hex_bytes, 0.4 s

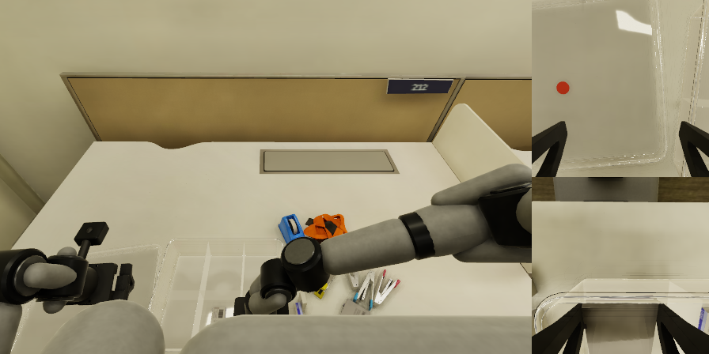R -8 606 149, 1 98 -19, -100 1 0, 56. L -322 535 224, -3 94 35, 100 1 7, 89. Base. Camera 653, 0 70 71, 100 0 0

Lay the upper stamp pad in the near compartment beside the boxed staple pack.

7D87FF8927FB7C47FC7E5800800800800800800023800800800
